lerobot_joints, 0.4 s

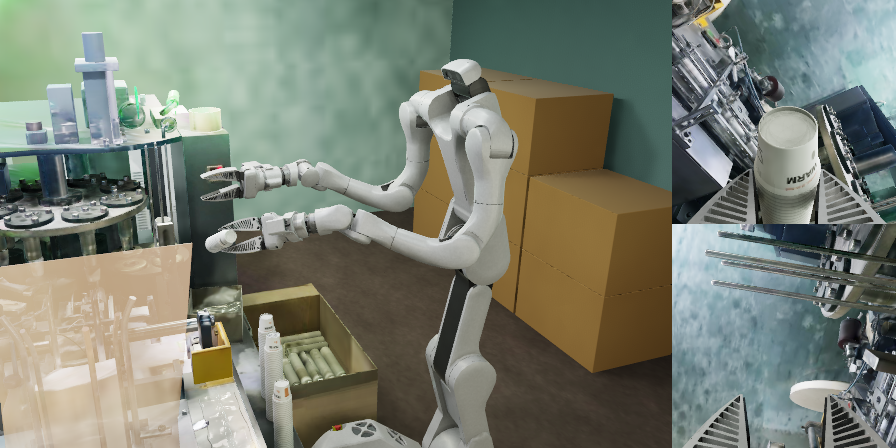R joints -72 -3 14 -114 91 -25 -20, 570 -244 567, 98 18 -1, 3 -22 -98, 63. L joints 65 11 27 -109 -78 4 31, 546 -34 470, 90 -37 -22, 3 -46 89, 50. Base. Camera 756 1666 1132, -28 -90 -34, -95 30 0
{"right_j1.pos": -71.8, "right_j2.pos": -3.4, "right_j3.pos": 13.8, "right_j4.pos": -114.4, "right_j5.pos": 90.6, "right_j6.pos": -25.4, "right_j7.pos": -20.4, "right_grip.pos": 52, "left_j1.pos": 65.2, "left_j2.pos": 10.7, "left_j3.pos": 27.5, "left_j4.pos": -108.5, "left_j5.pos": -78.3, "left_j6.pos": 4.3, "left_j7.pos": 31.1, "left_grip.pos": 41, "forward.pos": 0.0, "left.pos": 0.0, "turn_left.pos": 0.0}

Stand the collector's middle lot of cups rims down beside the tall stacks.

{"right_j1.pos": -72.5, "right_j2.pos": -4.2, "right_j3.pos": 14.7, "right_j4.pos": -115.0, "right_j5.pos": 89.7, "right_j6.pos": -25.1, "right_j7.pos": -19.8, "right_grip.pos": 54, "left_j1.pos": 65.4, "left_j2.pos": 12.4, "left_j3.pos": 28.9, "left_j4.pos": -109.6, "left_j5.pos": -76.2, "left_j6.pos": 5.8, "left_j7.pos": 33.3, "left_grip.pos": 39, "forward.pos": -0.1, "left.pos": -0.1, "turn_left.pos": 0.0}
